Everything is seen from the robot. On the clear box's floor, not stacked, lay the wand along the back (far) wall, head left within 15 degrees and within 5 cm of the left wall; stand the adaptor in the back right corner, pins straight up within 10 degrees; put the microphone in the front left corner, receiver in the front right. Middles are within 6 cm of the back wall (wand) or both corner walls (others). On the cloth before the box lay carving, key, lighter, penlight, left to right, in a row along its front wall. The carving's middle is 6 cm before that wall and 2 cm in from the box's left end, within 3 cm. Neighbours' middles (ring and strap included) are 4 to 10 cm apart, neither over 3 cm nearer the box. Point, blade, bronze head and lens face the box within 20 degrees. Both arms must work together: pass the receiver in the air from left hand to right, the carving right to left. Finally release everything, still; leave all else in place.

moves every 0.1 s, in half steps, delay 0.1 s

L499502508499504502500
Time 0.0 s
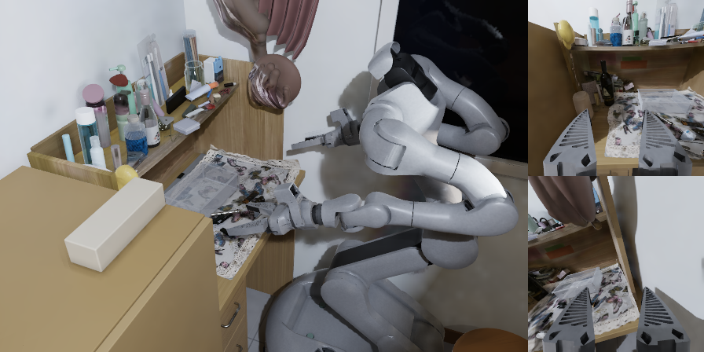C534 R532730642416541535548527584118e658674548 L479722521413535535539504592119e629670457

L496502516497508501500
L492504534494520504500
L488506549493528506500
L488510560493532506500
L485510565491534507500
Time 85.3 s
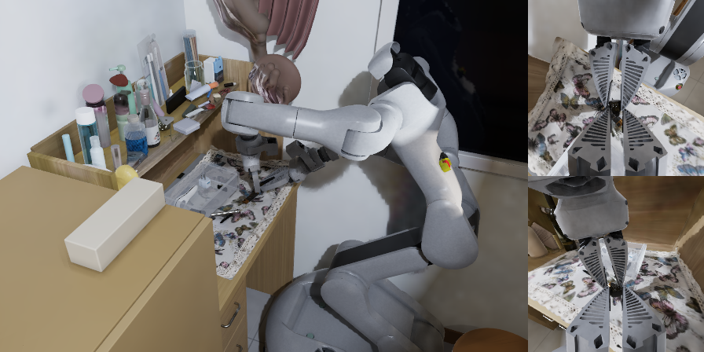C534 R497757610416555504505500600027e643706568 L493758609511598515514513402025e488627525

L496502498500500500493
L499502497500500500493
L499502497500500500493
L499502497500500500495
L499502497500500500495
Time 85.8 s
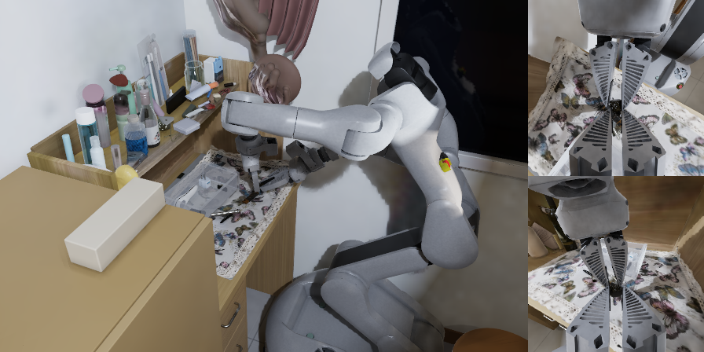C534 R497757610416555503504501600027e643706568 L493758610511598515514514402020e488627525

L499502497500500500507
L499502497
hold
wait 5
R499500502500500500514
R499500502500500500511
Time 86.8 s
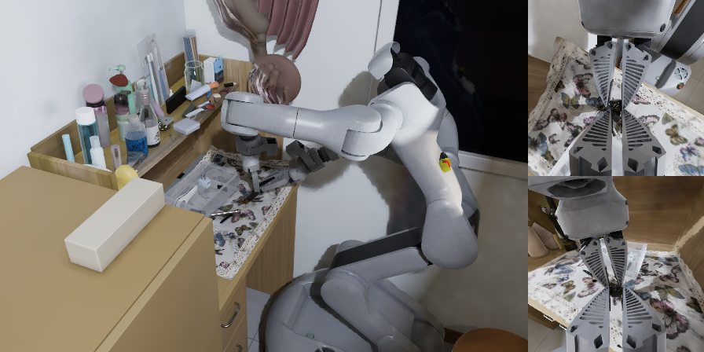C534 R497757610416555503504500600030e643706568 L493758609511598516514514402020e488627525

R500500500500500500506
hold
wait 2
R506496496
R512494497
R527490503 L494498493499506502500
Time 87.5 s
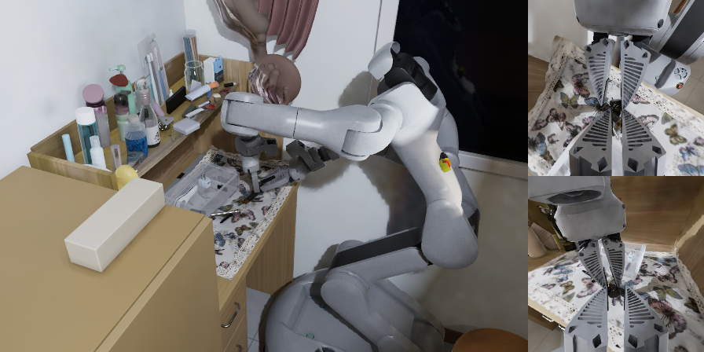C534 R498756611416555504505500600037e644705567 L493759609511598515514514402020e488627524

R538486507 L487498484499510502500
R547486518499504502500 L470500463498518504500
R552488520499506502500 L457500454500526506500
R553492524499508502500 L451498447500530506500
R547494527499508502500 L449500446500530506500
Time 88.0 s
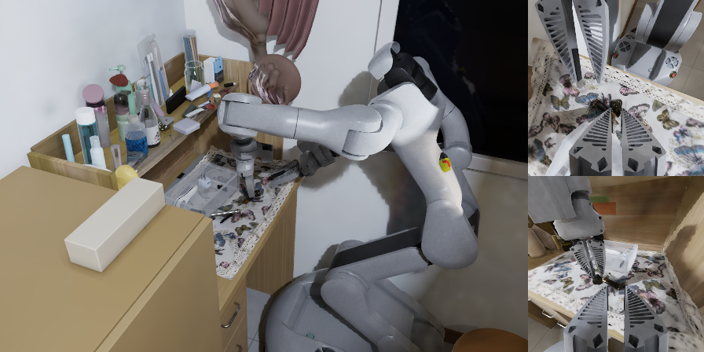C534 R508753616416554507508499600037e651699565 L487760601511599512496513401020e487626521

R535496519 L459500459500522504500
R532496518497504501500e523480501 L460500461500522504500e491508470
R532494518497504503500e526478500 L452502454500526504500e491510470
R528496516 L465508455499522502500
R520498509499502502500 L463506458500522504500
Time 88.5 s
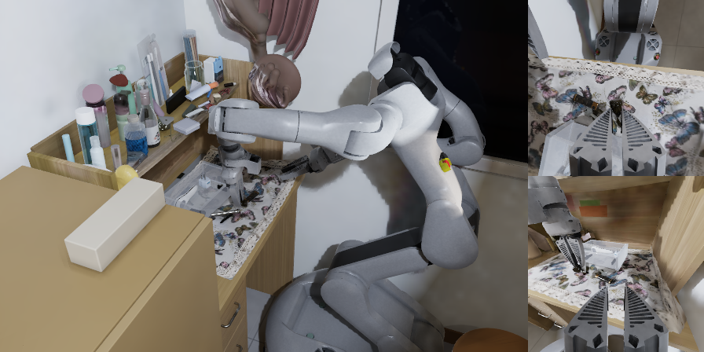C534 R517752623416553511513500599037e657693563 L476760589508599509472511405020e485627514

R514496504 L457506454500526504500
R512500503498502499500 L461502460501522503500
R505502498 L462504460498522504500
R502500496e511498511 L461506458498524504500
R500502496e512498514 L466506462501520503500e496512483
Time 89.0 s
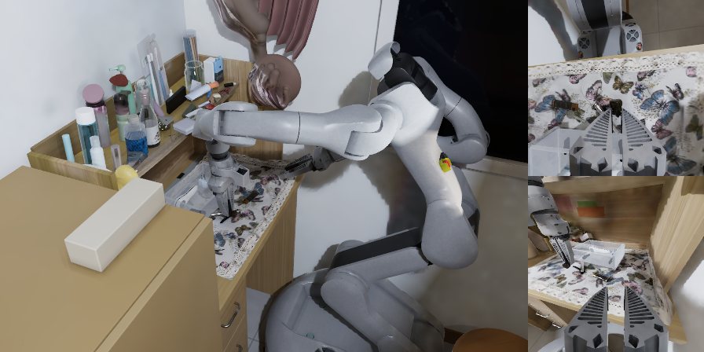C534 R520751625416553513515500599037e658691562 L467762577506600507451509413020e484627512

R500502494 L483504480500510500500e495510485
R500502494 L491510485500506500500
R500502494 L487516484499510502500
R500500496 L488516486500508500500
R500500496 L492512492500506500500
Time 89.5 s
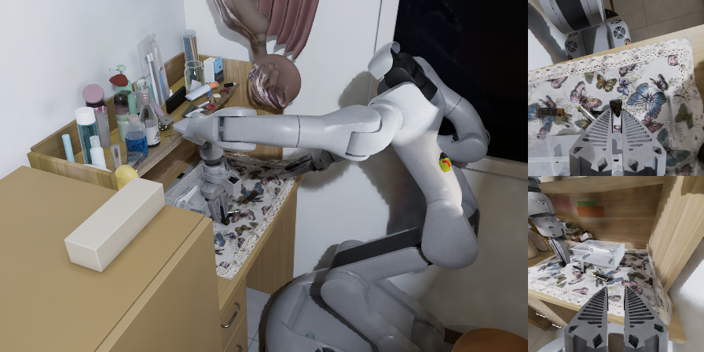C534 R520751625416553513515500599037e659691564 L462765571505600505442507419020e483630510

L496512498
L499510502
L501510503
L501510503
L498510504
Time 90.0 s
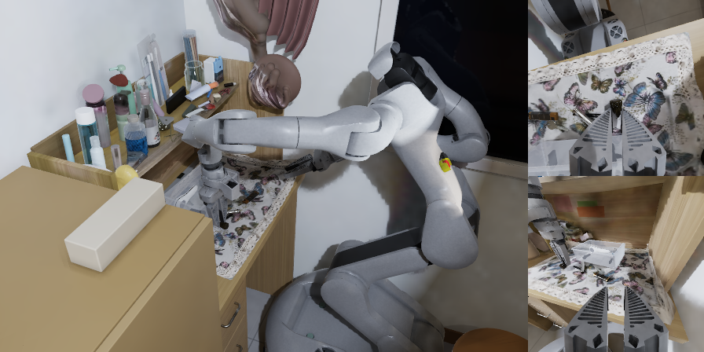C534 R520751624416553512515500599037e660691564 L461768570505600505440507421020e483632510

L498506506
Re508498508 L498504506
Re508498508 L498506506
L498504504502500501514
L500500506502500501513
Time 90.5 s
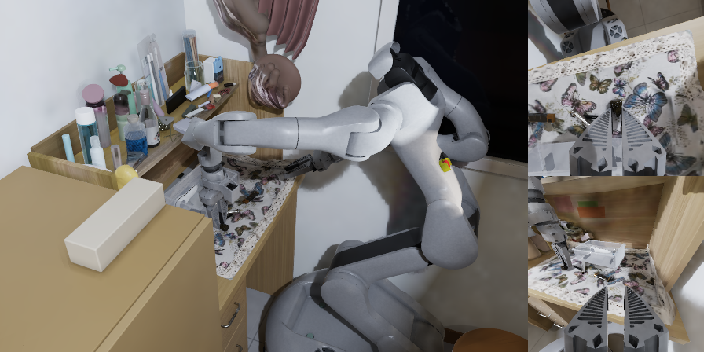C534 R520751624416553512514500599037e660691565 L461770570505600505440507421022e483633511

L500498506503500499508
L498498506
hold
hold
hold
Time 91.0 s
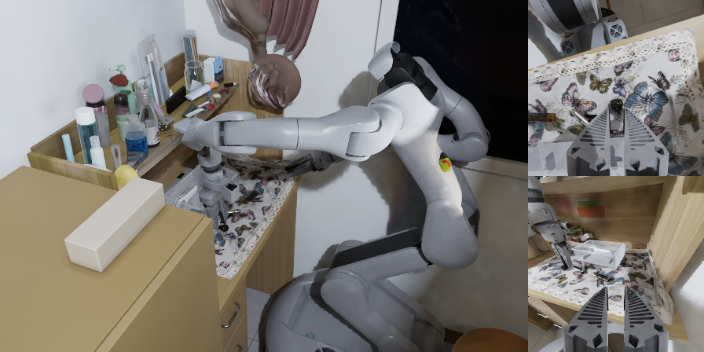C534 R520751624416553512514500599037e660691565 L461770570505600505439508421031e483633510

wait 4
L500492500
L501484498
L500464500500498500500
L503450503500496500500
L507450514500488500500
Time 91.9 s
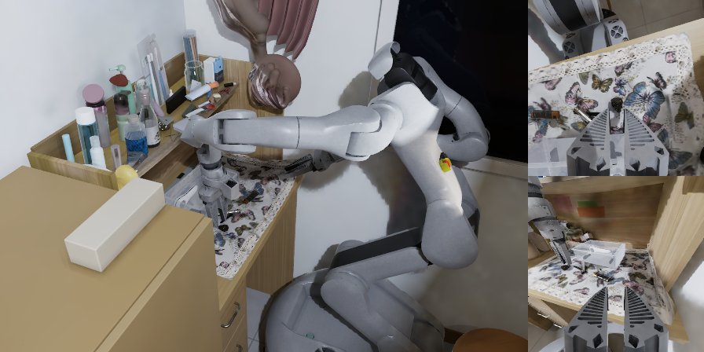C534 R520751624416553512514500599037e660691565 L461765570505600506440508420031e483631510

L511458520501478498500
L515476530499470497500
L518490536499466497500
L522498540499464497500
L525500539499462497500
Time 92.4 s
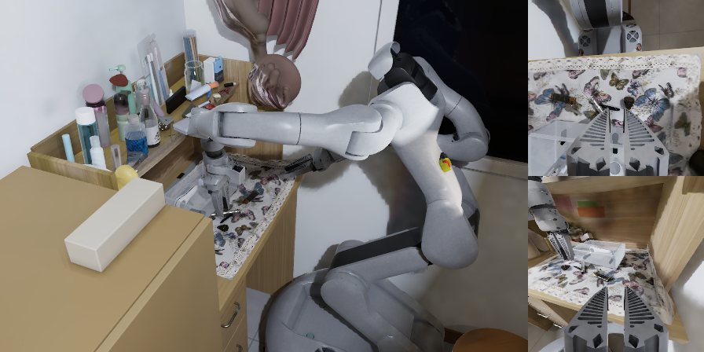C534 R520751624416553512515500599037e660691565 L465759577506600507461509409031e484627509

L527502539499462497506e498510504
L527500539497464497506e499510508
L531506535498462495500
L532504537498462495500
L530504537498464495500
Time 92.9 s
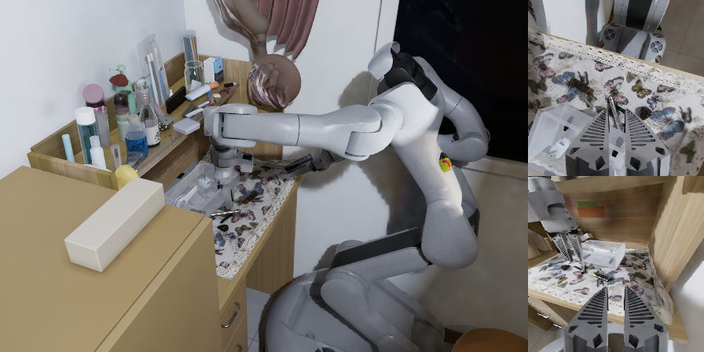C534 R520751624416553512515500599037e660691565 L470759587506599508494509401036e484628512

L530504537497464497500
L533506536498462495500
L533508536498462495500
L531510535498464495500
L532510537498464495500
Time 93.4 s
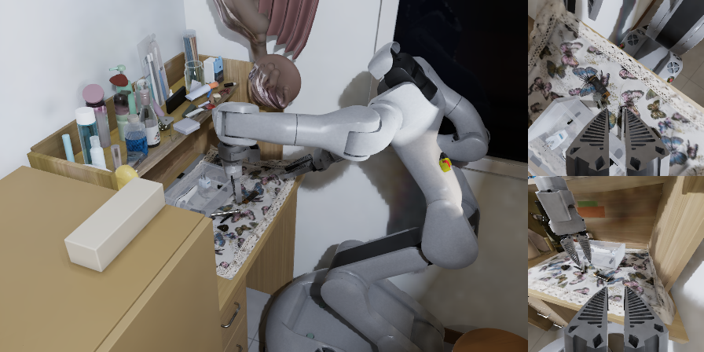C534 R520751624416553512515500599037e660691565 L476759597507599509527507404036e485630517

L532510537498464495500e510508539
L532510537498462495500
L528510536498462495500
L529512534496462494500
L528512531496466494500
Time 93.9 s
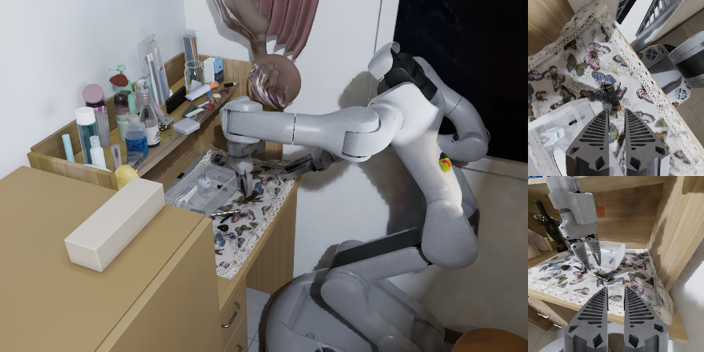C534 R520751624416553512515500599037e660691565 L483761608507599511558505418036e487633526

L526510526498472495500
L522510520498476495500
L520508515497480497500
L517506511499484497500
L516506509499488497500
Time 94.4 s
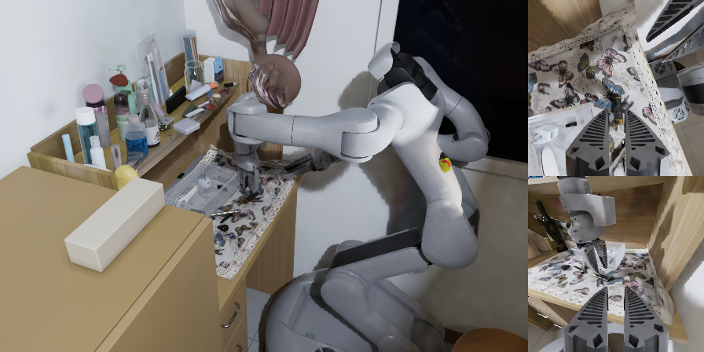C534 R520751624416553512515500599037e660691565 L487763614508599512574502433036e490637532

L513506505497490497500
L512504507497490497500
L511502505499492497500
L510504502499492497500
L512504503499492497500
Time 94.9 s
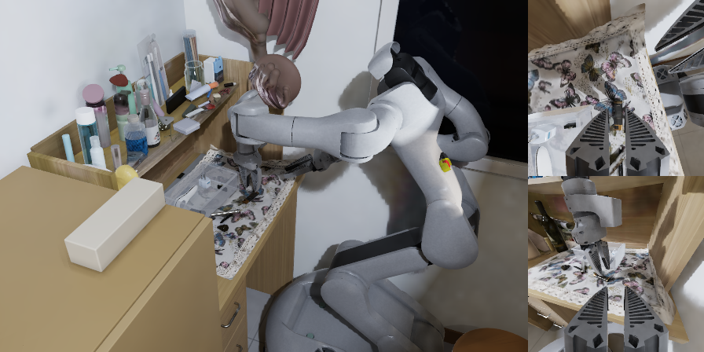C534 R520751624416553512515500599037e660691565 L488763617508599512579501439036e491639534

L511504505499492497500
L509502499
L508502497
L505500498
L506500496
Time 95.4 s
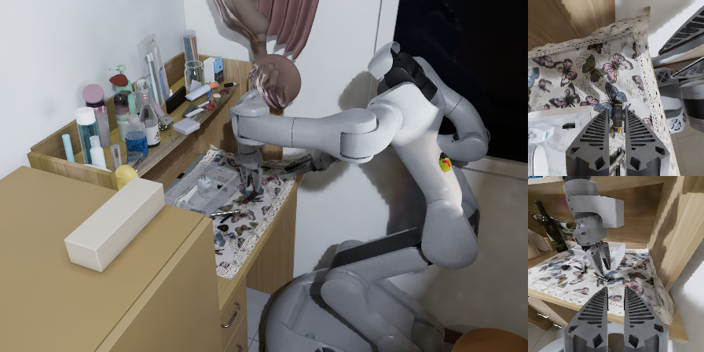C534 R520751624416553512515500599037e660691565 L489764618508599512582501442036e491640535

L508500497
L505500498
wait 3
L501508498
L501514498500502500500
L500524500
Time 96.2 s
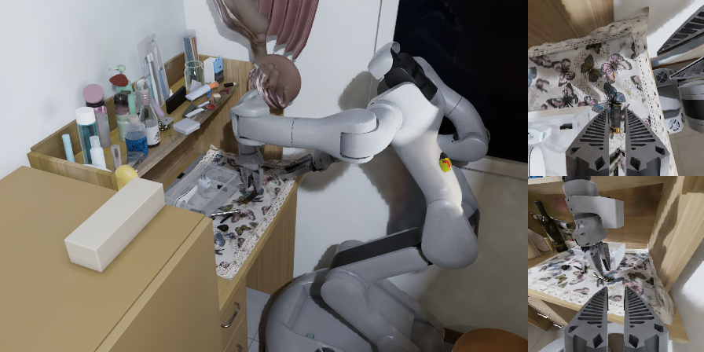C534 R520751624416553512515500599037e660691565 L490764617509599512582500443036e492640535

L497532501499504502500
L496532500
L497526503
L495518502
L493512501
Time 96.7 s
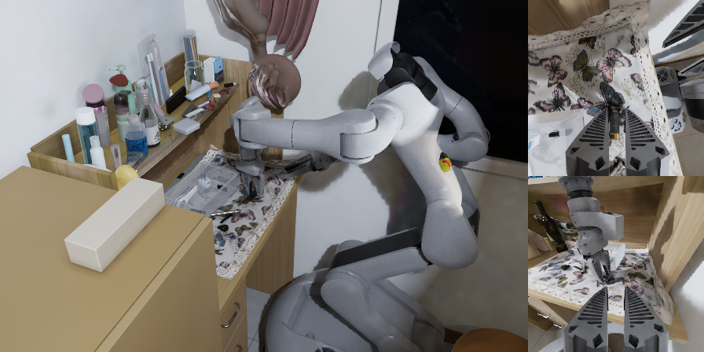C534 R520751624416553512515500599037e660691565 L491770617509599511581499441036e492644537

L493506501502502501495
L492504503502502501495
L491504501501500503493
L492502499501500503493
L494502500499500502493
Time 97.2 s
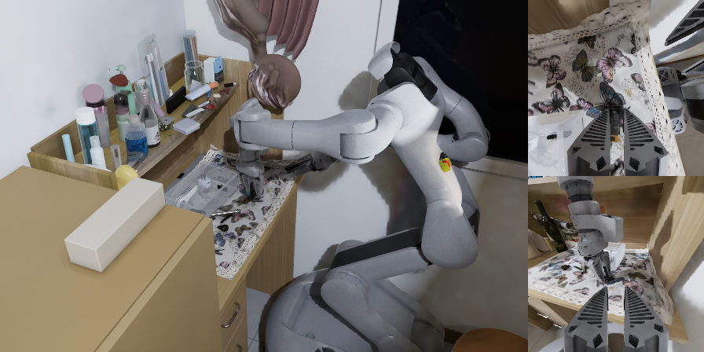C534 R520751624416553512515500599037e660691565 L491772617509599512581499441027e492645537

L494502500499500502493
L496502500499500502493
L498500499500500500493
L498500499500500500495
L498500499500500500495
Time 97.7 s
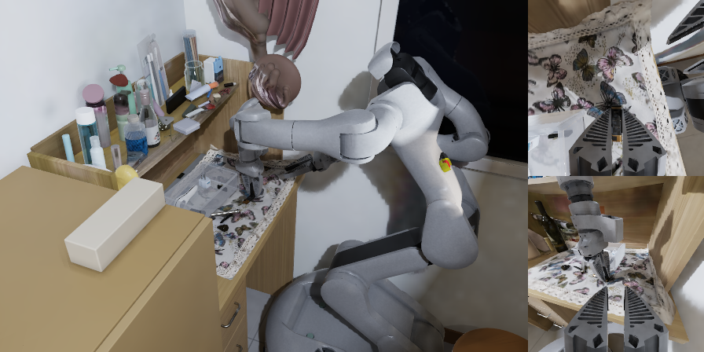C534 R520751624416553512515500599037e660691565 L490772617509599511581500441021e492644537

L500492500500500500507
L500484500
L500466500
L500456500
L502460501
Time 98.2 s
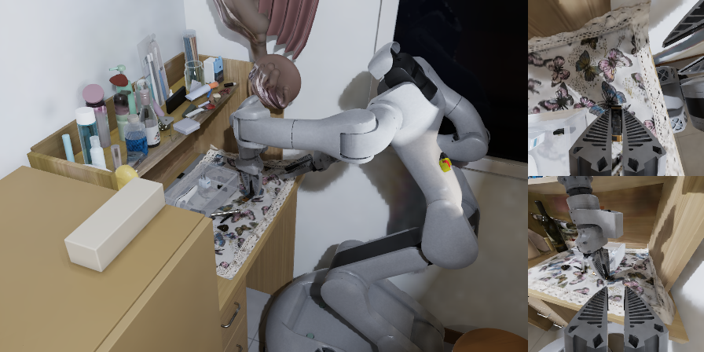C534 R520751624416553512515500599037e660691565 L490768617508599511581500441021e492643536

L502470501
L503484499
L504492500
L504496500
L506496500
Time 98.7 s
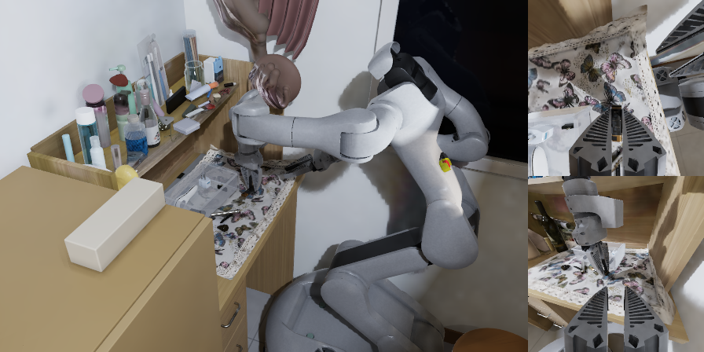C534 R520751624416553512515500599037e660691565 L489764617508599511581500441021e491639535

L506496500
L504496500
L504498502
L502498501
hold
hold
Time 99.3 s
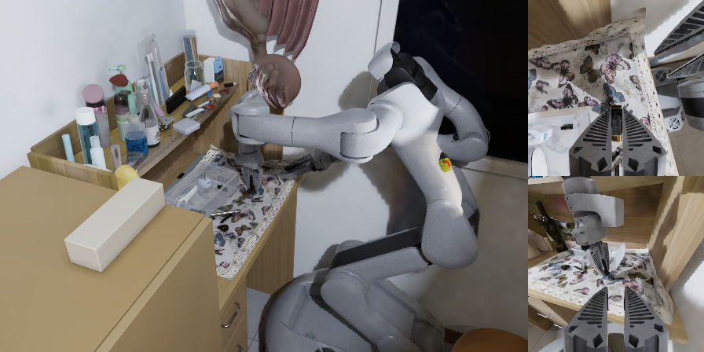C534 R520751624416553512515500599037e660691565 L490763617509599511581500441021e491639535

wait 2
L499500497500506500500
L498500495500510500500
L493498491501520503500
L493496486500528504500
L494494484500534504500
L494494484500538504500
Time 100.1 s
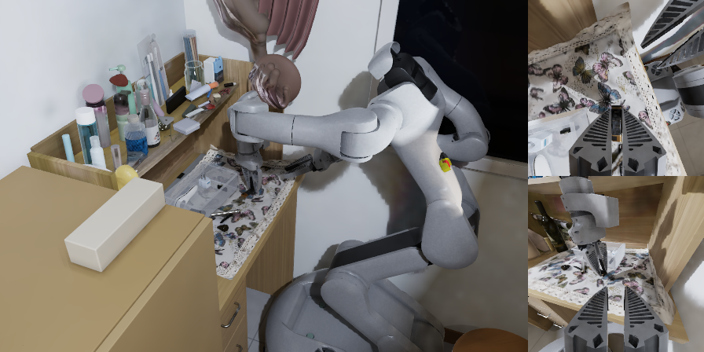C534 R520751624416553512515500599037e660691565 L490763614510599509571499429021e491637534

L492494484501540503500
L493494482499540502500
L493496482498538504500
L492496484500538504500
L493496482501540503500
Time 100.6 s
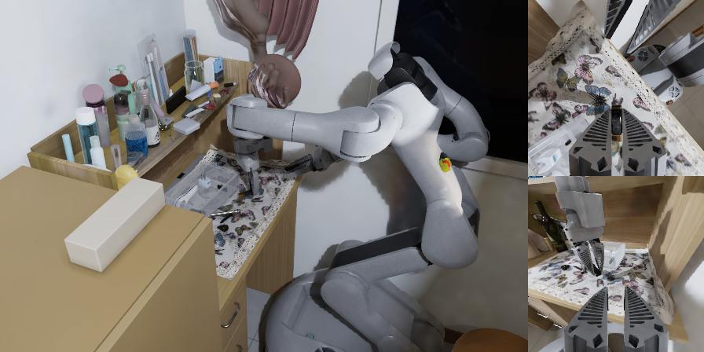C534 R520751624416553512515500599037e660691565 L490762609511599505543500410021e490633532

L494498478499540502500
L491500479499538502500
L491500481499538502500
L491502479500538500500e506488507
L492504477500540500500e507488509
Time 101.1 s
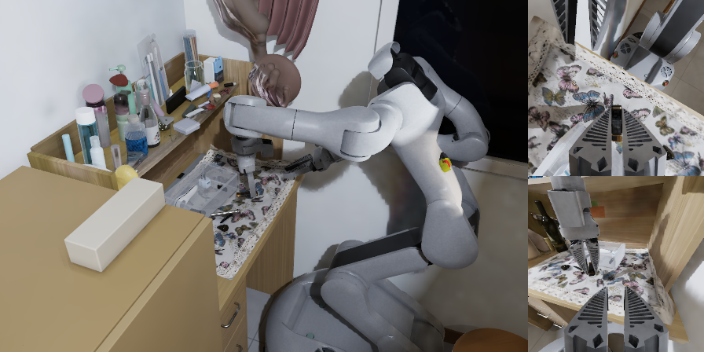C534 R520751624416553512515500599037e660691565 L489762604512599501510499400021e490632531

L493500486503540499500
L494504484500540500500
L495508481500538500500
L499508476499538497500
L497512477499538497500e511500520
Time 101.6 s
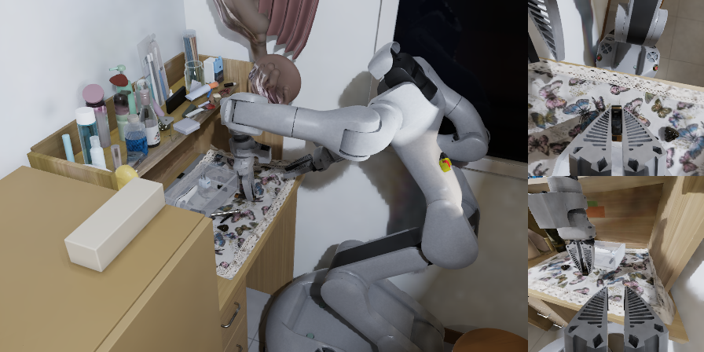C534 R520751624416553512515500599037e660691565 L488762599512599497476500403021e491631533

L496516479500536500500e514500523
L496514490502528501500
L497520492500518500500
L499522493498512499500
L502520494500506500500
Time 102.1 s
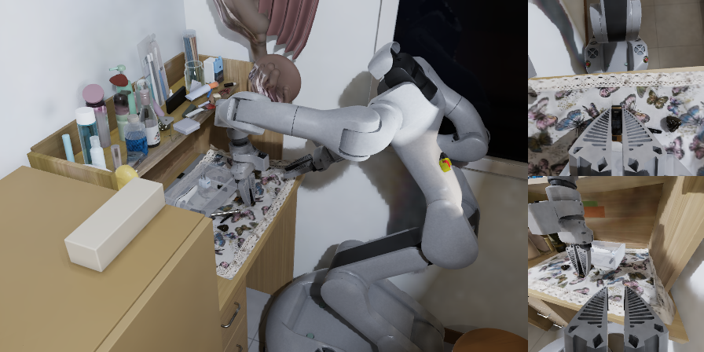C534 R520751624416553512515500599037e660691565 L487765596513599494454501411021e493633537

L502518496
L500518496
L500518496
L499516497e508506512
L497514497e508504512
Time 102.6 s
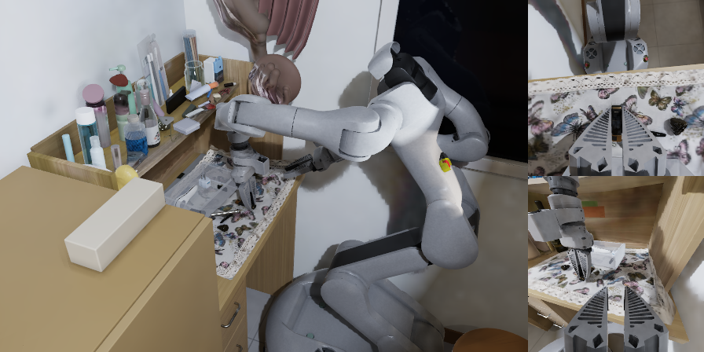C534 R520751624416553512515500599037e660691565 L487769595513599494453501412021e493635538

L499506502
L502504501500502500514
L503504499498502499513
L503504499498502499508
L505504498
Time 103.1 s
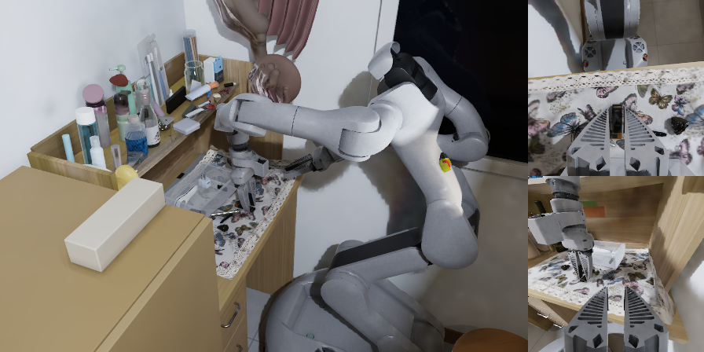C534 R520751624416553512515500599037e660691565 L486770596512599494452500412032e494636539

L505502498
L503502497
L503502497
hold
hold
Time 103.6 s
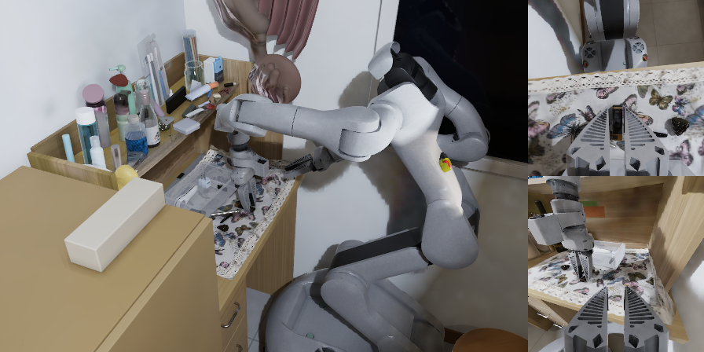C534 R520751624416553512515500599037e660691565 L487770595512599493452500412033e494636539

hold
L500494500
L500486500
L494472498501496503500
L487464499502492505500
L473466497502484512500
L466472494500476515500
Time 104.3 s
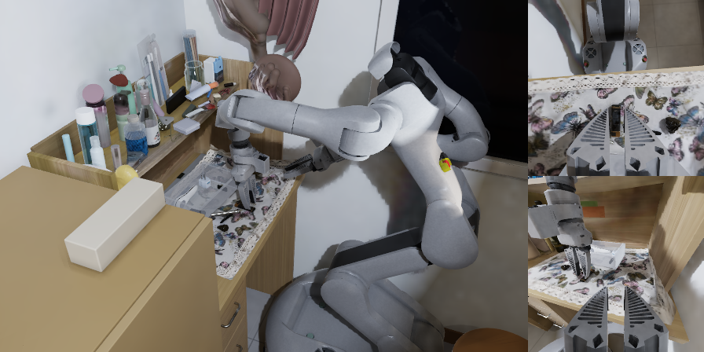C534 R520751624416553512515500599037e660691565 L486766595511599494456499410033e493631537

L458480491500472520496
L454486491500470522500
L454490491500468520495
L455492489502468520500
L457496488504468521500
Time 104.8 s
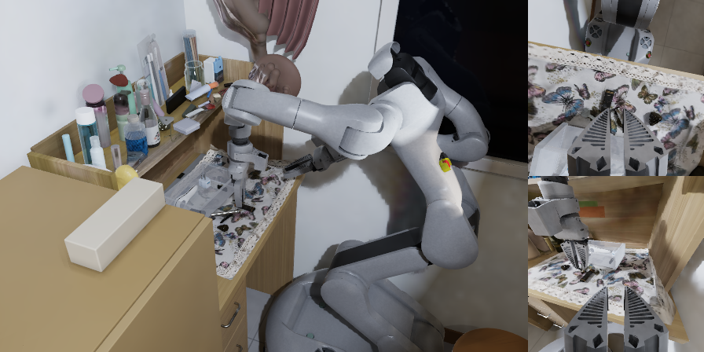C534 R520751624416553512515500599037e660691565 L477763592496600494481493402027e492623533

L457498493505470519500
L459500494505472519500
L466500494506476518500
L474500495505480513500
L477500497504484510500
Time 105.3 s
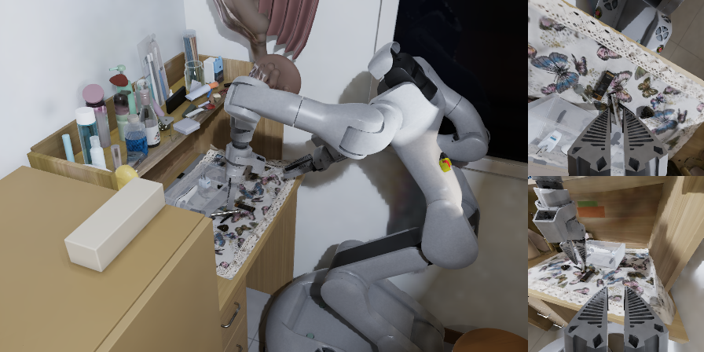C534 R520751624416553512515500599037e660691565 L468763589481598495506496400027e492621531

L482500497503488508500
L486502498504490506500
L487502499502490505500
L490502498502492505500
L490502498502492505500
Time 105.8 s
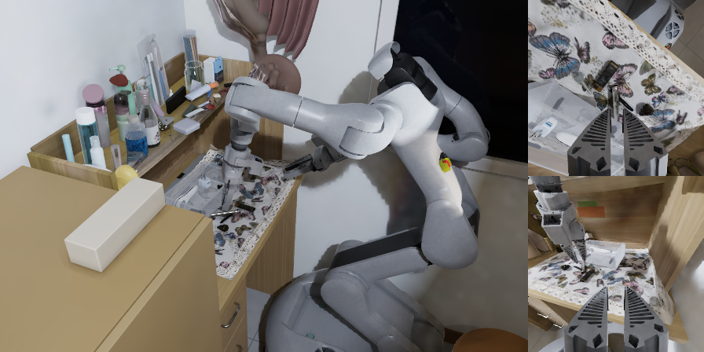C534 R520751624416553512515500599037e660691565 L464764588476597495516499401027e492622531

L490502498502492505500
L494500500502494505500
hold
hold
hold
